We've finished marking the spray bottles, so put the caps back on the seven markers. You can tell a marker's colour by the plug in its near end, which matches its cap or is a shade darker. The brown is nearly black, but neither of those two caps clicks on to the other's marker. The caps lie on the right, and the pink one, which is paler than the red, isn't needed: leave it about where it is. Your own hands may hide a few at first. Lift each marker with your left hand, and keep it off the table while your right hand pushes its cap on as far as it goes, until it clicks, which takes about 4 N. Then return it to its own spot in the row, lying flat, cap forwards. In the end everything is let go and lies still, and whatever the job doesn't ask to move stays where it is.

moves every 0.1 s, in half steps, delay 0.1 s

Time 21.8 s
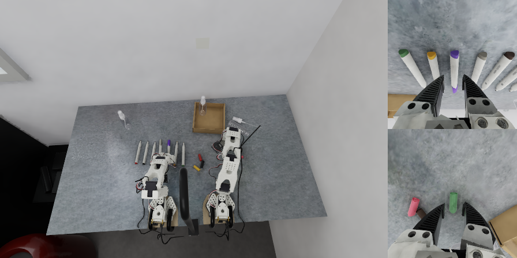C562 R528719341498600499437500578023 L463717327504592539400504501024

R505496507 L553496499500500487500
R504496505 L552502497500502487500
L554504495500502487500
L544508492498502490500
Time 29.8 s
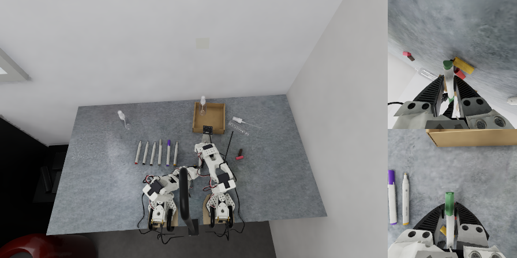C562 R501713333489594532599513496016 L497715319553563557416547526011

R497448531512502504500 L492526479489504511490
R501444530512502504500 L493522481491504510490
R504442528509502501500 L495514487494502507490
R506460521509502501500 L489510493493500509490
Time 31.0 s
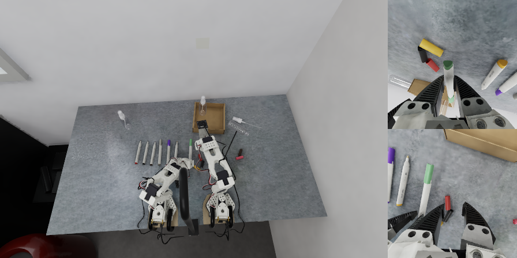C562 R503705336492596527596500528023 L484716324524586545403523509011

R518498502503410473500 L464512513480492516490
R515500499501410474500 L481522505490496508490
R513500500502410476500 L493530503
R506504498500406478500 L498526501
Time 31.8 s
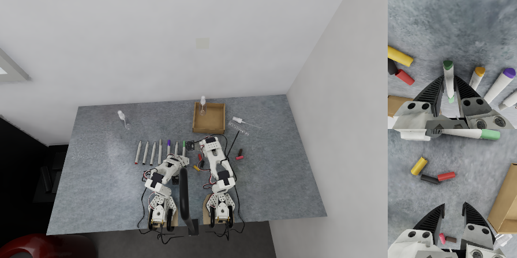C562 R505708333496599516484483597023 L478723326514592536401514503011

R481510490501404487500 L497502499498500501509
R479512484500404487500 L502494499500500500507
R477512485500404489500 L507486502
R477514483500404489500 L507474502499500498506
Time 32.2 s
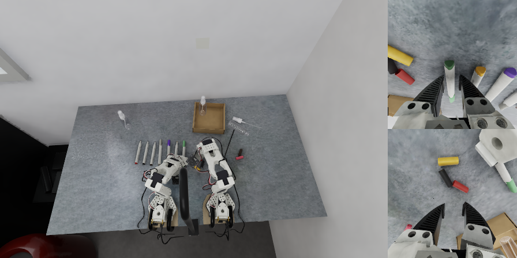C562 R501711328497599510422492562023 L478722326514592536401514503019

R476514481499404492500 L505464502502500499506
R477514479499402492500 L489470506503500503500
R480514480500402494500 L472482506505502507500
R481514479500402494500 L466490511507502506500
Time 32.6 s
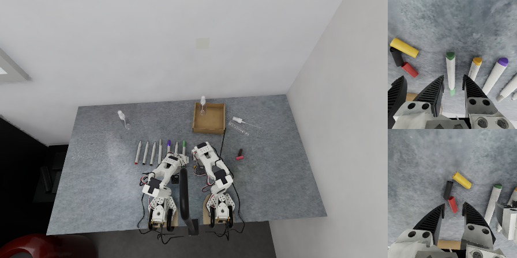C562 R496715323499600505400499493023 L477718326513592536401513504024

R481514479498402494500 L468496512507500506500
R483512483499418496500 L472506504503500507500
R487510488499434498500 L474512499500502506500
R492504495502456499500 L486510497
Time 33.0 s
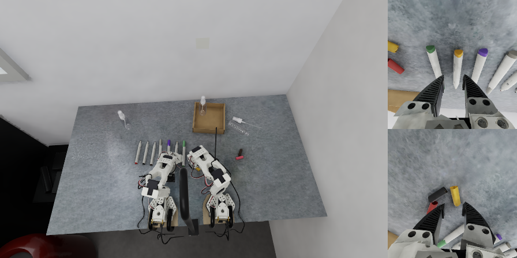C562 R493718317501600501425502433023 L470717327509592538400508505024

R494502500503474501500 L495504498
R495500504503488503500
R496498506
R497496508
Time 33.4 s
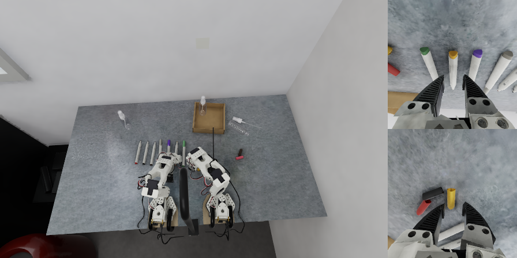C562 R493719316502600500438501422023 L469718327509592539400507506024

R497496508
R497498508
R497498508
R497496508
R500498504
hold
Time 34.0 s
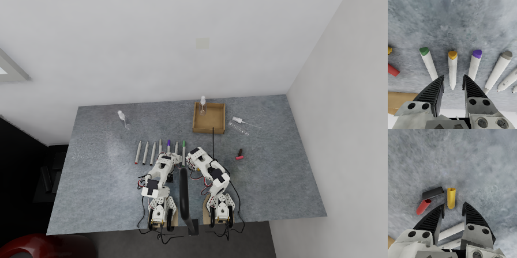C562 R493719316502600500438501421023 L469718327509592539400507505024

R498502507503504501500 L500506500500498500500
R497504514503508503500 L501508502
R500516506500506500500 L500516500
R503524501 L500522500
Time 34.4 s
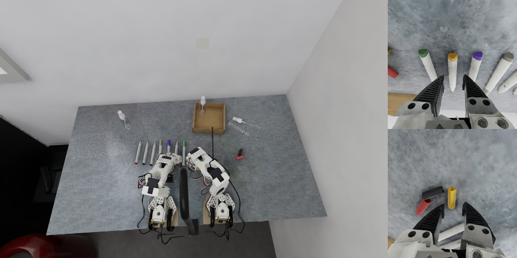C562 R492720317501600501438502421023 L469719328509592539400507505024

R505522496 L499522498
R506520493 L499518498
R502510493497502499476 L497510499500498500476
R497502493500500500476 L495506498498500501476
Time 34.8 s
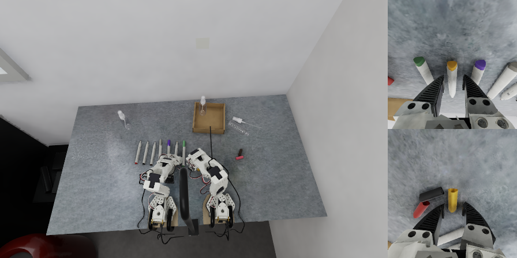C562 R492723318500600503438502422019 L469723328509591540400507505020

R498502494499500498486 L497504497498500501486
R500502496497502499491 L497502499498500501490
R501488497499502498491 L498486501498500501490
R499472498500502500491 L499470503500500500490
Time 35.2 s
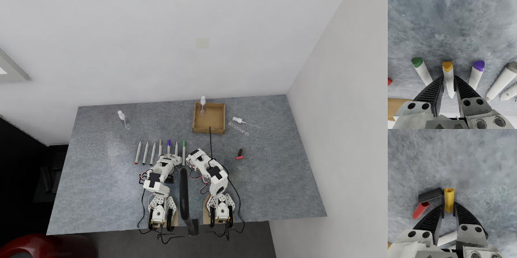C562 R492723317500600503437502422010 L469723328508592539400507505011

R499454509503510501491 L500474504
R499444520503520503491 L501486508
R498450556512548510491 L513478501505500496490
R502462589519572516491 L526462496508502493490
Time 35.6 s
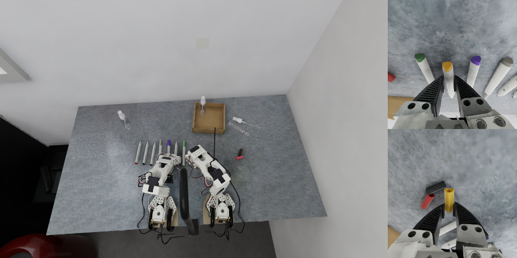C562 R492715320499600505430502429010 L469720327508592538400507505011

R510472601519578516491 L566470492526508477490
R519474600518578519491 L599486486537514462490
R529474598518578519491 L598500470528518460490
R536474595519576521491 L584504462519518459490
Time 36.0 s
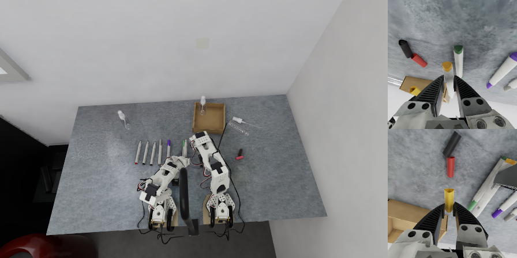C562 R494709340493598521403498477010 L482715325526580553404523513011

R528486551512550515491 L564504465511516466490
R514496508508526510491 L547506467505514474490
R501502491504510505491 L533502479504510481490
R498502488 L520502484500508489490
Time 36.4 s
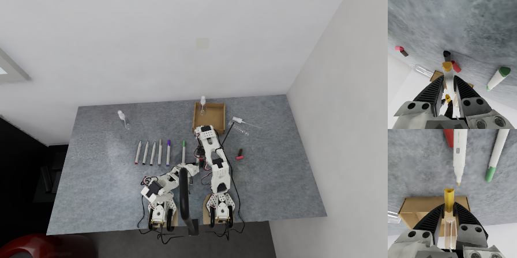C562 R498707349492595531401490506010 L494716320548566557413542524011

R497502493 L512500491500504494490
L507500495
L506498498
L505500496
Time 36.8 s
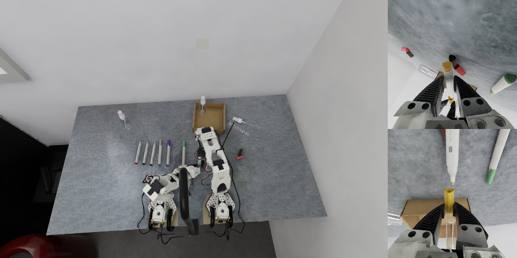C562 R498707348492595531401489507010 L496716319551565557414545526011

L505498496
L505500496
hold
hold
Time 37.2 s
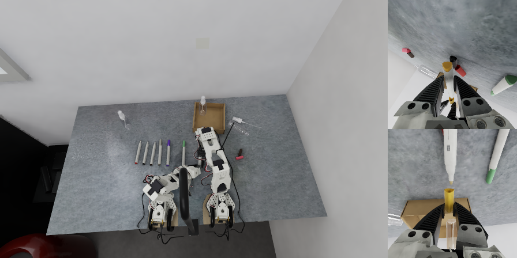C562 R498707348492595531401489508010 L496716318551565556415545526011

hold
hold
R499498496502496499491 L500498500
R495498491504492499491
R494500489502494499491
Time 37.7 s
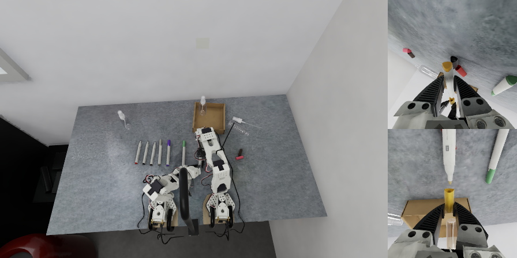C562 R498707347492595532401489508010 L496716318552565556415546526011

R497502486
R498504484503498501491
R497506480
R499510475497498499491 L500496506502498499490
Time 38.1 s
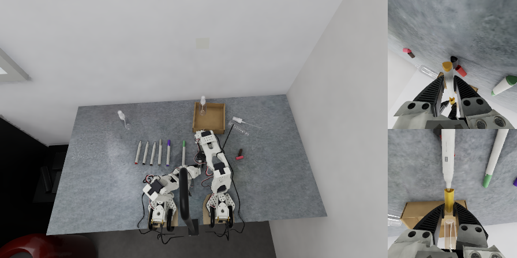C562 R497707344491594533401488505010 L496716318552565556415546526011

R500512472495498498491 L502490510505498496490
R498514473493498498491 L502490510505498496490
R498516471493498498491 L501492508
R497520469493498498491 L502492510
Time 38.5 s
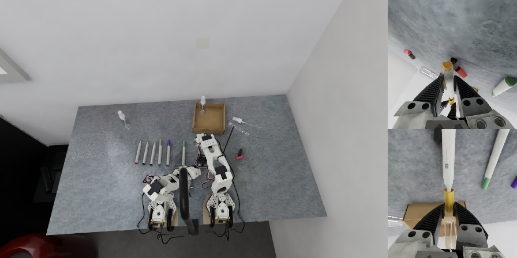C562 R497707342489592537401486505010 L496716318552565555415545527011

R495524465491496499491 L502490510
R494524466493496498491 L502490512
R496522472493496498491 L504488511505498496490
R497518475490496497491 L504488509505498496490
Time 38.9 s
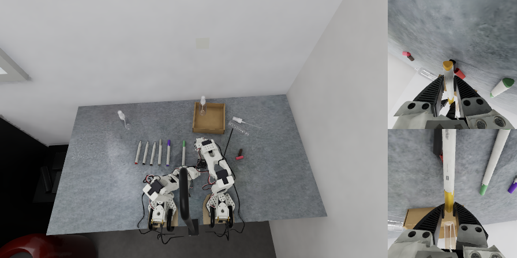C562 R496709339488592538401485505010 L496717317551567554414544526011

R499518479490496497491 L504490509505498496490
R499516481490498497491 L505490509505498496490
R499516481490498495491 L503492507
R499516481488496496491 L505492507
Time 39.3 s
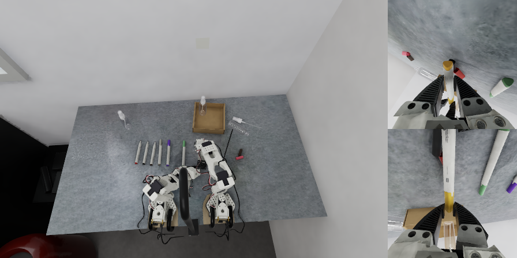C562 R496709338487591539401484505010 L496717317551567555414544526011

R499516481488496496491 L504494505
R500516483490496495491 L502494506
R501512485492498497491 L502496506
R503502497492498495515 L501496504
R506492511491496493515 L501496504
R507478512493498494512 L501496504
R505444537517504504500 L488530479488504513490
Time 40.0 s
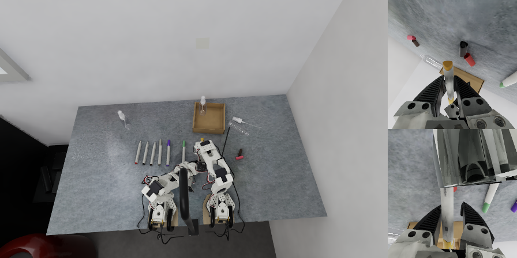C562 R497712334492597524400491504022 L498711322555557561418549528011

R506440532514504503500 L479526484487500518490
R508438531511504502500 L474518495489498521490
R504460516506506504500 L457512512488492530490
R502488495499512503500 L445504525487488535490
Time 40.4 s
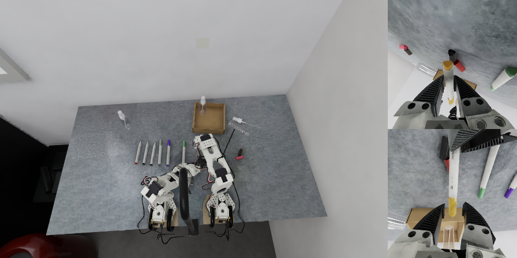C562 R497704336492596525400491503024 L494715321547568557412541524011

R503498486496514501500 L437496530486488535490
R504498488496512501500 L431496526481488535490
R502500493499512503500 L424506518473488536490
R502502495501512502500 L420514513466490534490
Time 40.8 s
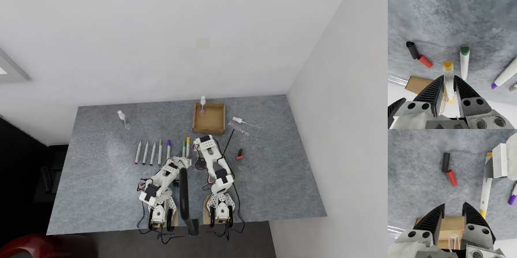C562 R497706332495598517401493511024 L480715326522583551403519512011

R500504496501510502500 L438518504471492524490
R501506497501512502500 L458514501479496512490
R503510497501512502500 L480526497488500507490
R504514499501510502500 L494536496
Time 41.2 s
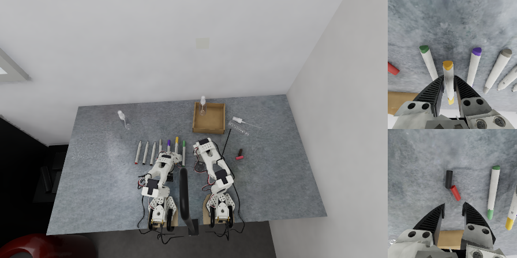C562 R498710327498600508402497518024 L469718328508593537400506505011

R502514499501508502500 L500532494
R501514502501510502500 L498526490
R501514502503510501500 L499516492
R501514502503510501500 L498512490
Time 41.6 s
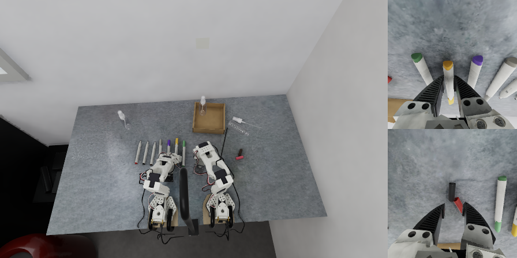C562 R499715323500600502403500523024 L469722328508593537400506505011

R501512502503508501500 L499508492496500501514
R500512504503508501500 L499506492496500501509
R499504513505506502500 L504498494497500499507
R498494518510504505500 L509490495
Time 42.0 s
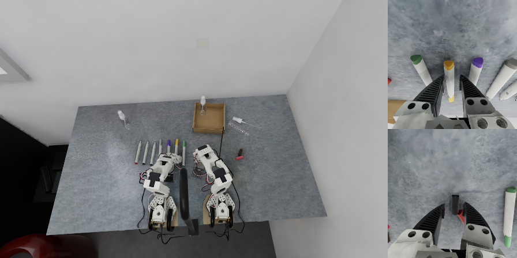C562 R499719320503600497404503526024 L469723328508593537400506505019

R497490520510504505500 L507478497499502498505
R497490520510504505500 L505468496500502500505
R496490523510504505500 L479474506502502506500
R496490523513504506500 L453484516504502511500
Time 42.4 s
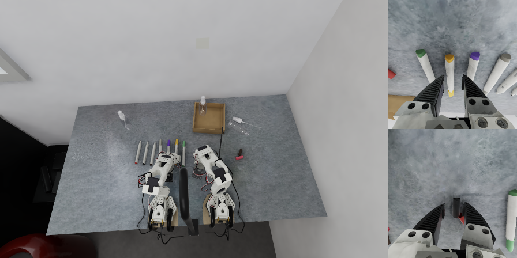C562 R500720319503600496404504526024 L468718328507593537400506505023

R497492516508502503500 L424492514502500516500
R498494511 L414494509499502520500
R500496506 L410498504500500522500
L408500500501500521500
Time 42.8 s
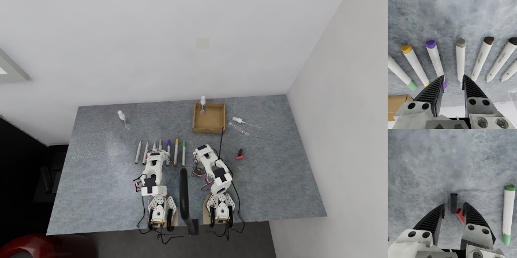C562 R499719321502600499404502527024 L453716331497592539400493507024

L415502491501498519500
L425504488500498517500
L451506489498500511500
L469504492498500507500
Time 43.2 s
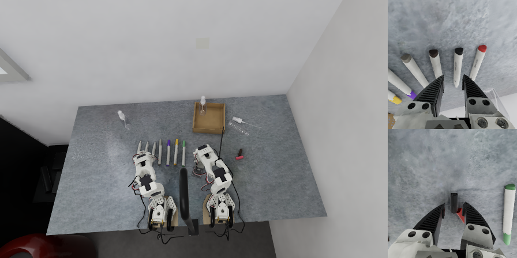C562 R499719321502600499404502527024 L437717328485591538402481506024

L486500497
L496500500
hold
hold
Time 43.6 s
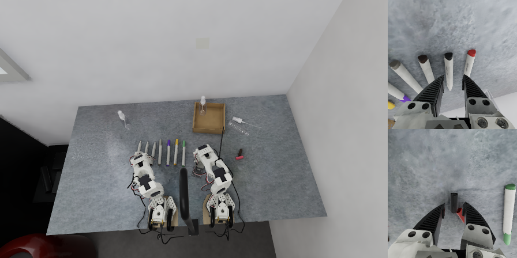C562 R499719321502600499404502527024 L434717328483591538402479506024

R500502506503498501500 L500506500497502499500
R500506511505496502500 L501514497
R500516506502496499500 L502520499
R502526499 L501526497
R503526492 L504526494
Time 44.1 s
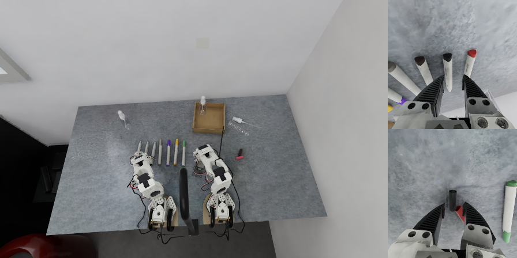C562 R499721323500600502403500526024 L434719329482590539403478506024

R503522492 L503524492
R500512494496500500476 L500514494497500499477
R494504496497500499476 L498506494496500500477
R494502496497498499486 L499504496496500500486
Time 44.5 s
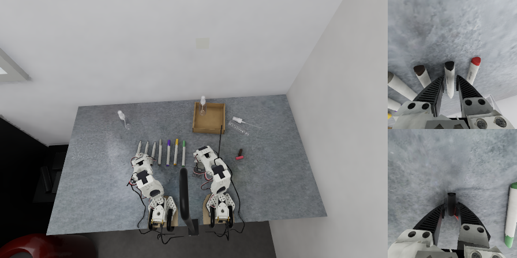C562 R499723323500600503403499526012 L433722328482590539403478506013

R499502496497500499490 L501504497497500499490
R499490496497500499490 L499488498500500500490
R499476496497500499490 L499472496500500500490
R498460505503514501490 L519466504503500497490
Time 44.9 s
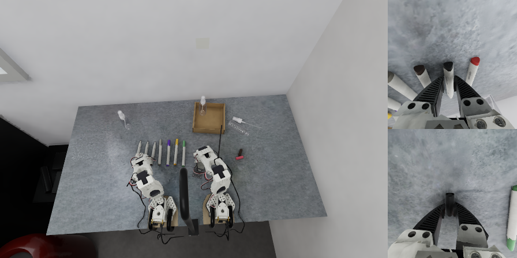C562 R499722322501600501404501526010 L433721328482591538403478506011

R499450513505530502490 L538466511506502493490
R499460526506562504490 L563476521514506491490
R499472537507588506490 L578486526519508488490
R501482542505596509490 L587498516517508483490
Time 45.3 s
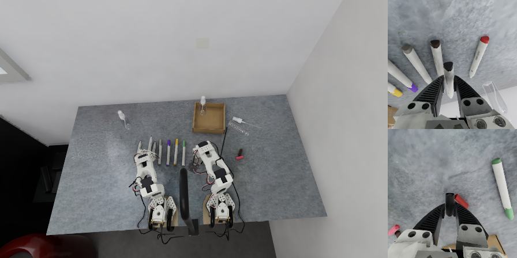C562 R499714326499600505418496557010 L441715331486588545402482505011

R502488540506598511490 L588500512516508481490
R504490539507598512490 L591504502513510478490
R507490540505596513490 L590502496515510477490
R508490538503596514490 L589504486512510474490
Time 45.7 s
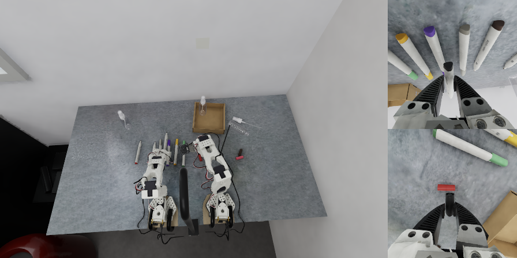C562 R499711335496599512478487597010 L459714334500582557400495508011

R508490538504596516490 L587504480509512473490
R507490536504596518490 L584504473506514472490
R509490535503596520490 L583504466504514471490
R508492533503596520490 L581506459499514468490
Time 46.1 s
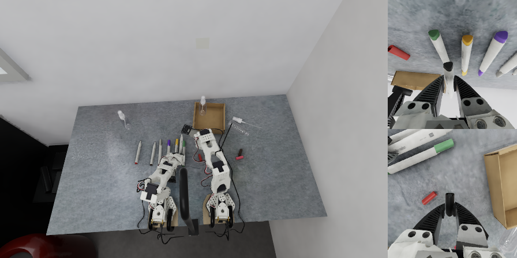C562 R501708343495598519549486586010 L476714331521576562402514515011

R508492533502594523490 L577506454498516467490
R509492531502594523490 L566508449495516470490
R509492529503594525490 L558512444488516475490
R502500510503582525490 L539510455489512483490
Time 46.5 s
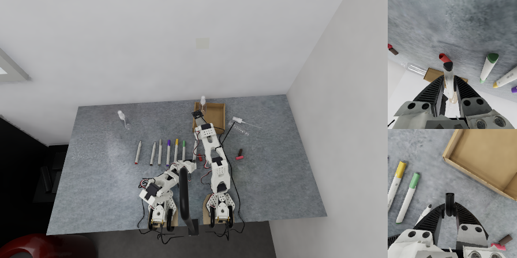C562 R502706349494596526595498532010 L492714322543568559410537523011

R496504495503570525490 L523508470494508489490
R494508479501536515490 L508506482496504495490
R495512470500508504490 L501506491
R495510476 L500504494
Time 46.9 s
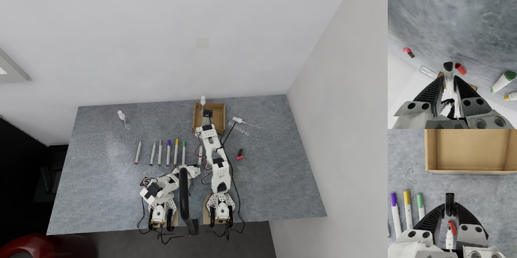C562 R503707348493595530599510492010 L496715318551566555414544526011

R494508485 L502504495
R495504493 L502504495
R496504495 L502502495
R497502497 L500502496
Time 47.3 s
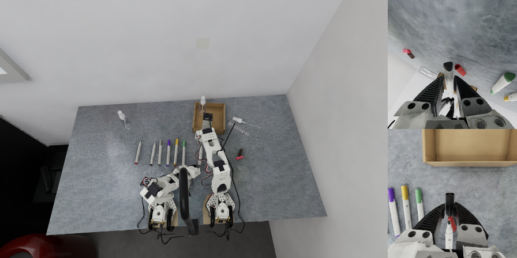C562 R503708346493595529599510491010 L496715318551566555414544526011

R497502497
R495502498
R497502499
hold
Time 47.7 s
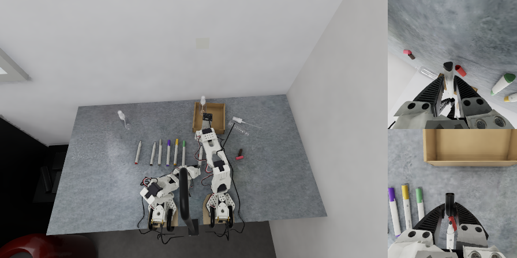C562 R502708346492595529599511492010 L496715317551567554414544526011

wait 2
R500500494
R501500485503500501490
R501500487
R500502489
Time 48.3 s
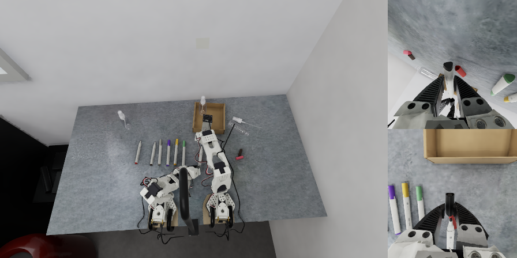C562 R502708344492595530599511492010 L496716317551567554414544526011

R499502492
R498504490
R499504485503500501490
R499506481
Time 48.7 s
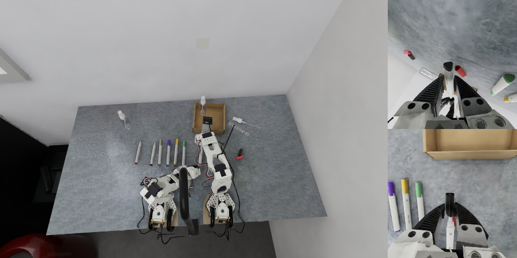C562 R502708342491595531599512492010 L496716317551567554414544526011

R499510475498500501490 L500494506502498499490
R500512472496500500490 L502490510506498498490
R498512473 L502490510
R496514474 L500494506
